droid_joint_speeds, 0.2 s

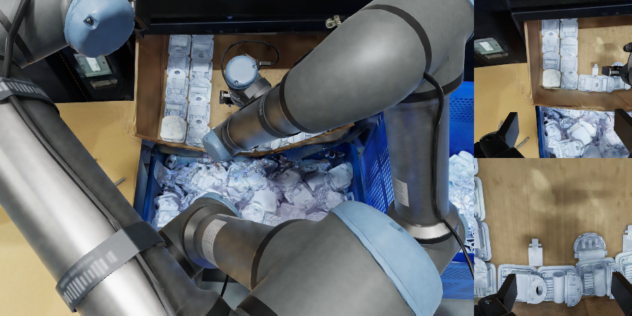R joints -44 -117 -117 -14 70 43, 581 57 73, 49 0 -87, -3 -100 -2, 88. L joints -44 -53 -109 -84 70 40, 374 281 485, 52 3 -86, 1 -100 -3, 88. Camera -146 22 856, 55 5 -83, 5 -100 -3

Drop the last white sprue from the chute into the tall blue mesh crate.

done
